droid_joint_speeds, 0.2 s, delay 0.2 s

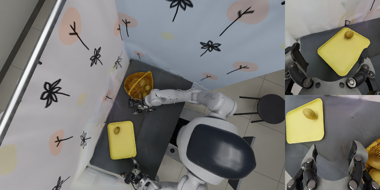R joints -69 -76 65 -103 -52 8 64, 459 -27 132, 48 55 -69, 42 -83 -37, 76. L joints 117 -86 -123 -124 65 -40 -21, 352 354 209, 93 -24 -29, -26 -97 -1, 121. Camera 393 -28 1371, 4 -10 -99, -92 -40 0

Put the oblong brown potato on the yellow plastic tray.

[0.08, 0.19, 0.35, 0.59, 0.43, -0.50, -0.07, 0.38, 0.00, 0.00, 0.00, 0.00, 0.00, 0.00, 0.00, 0.00]
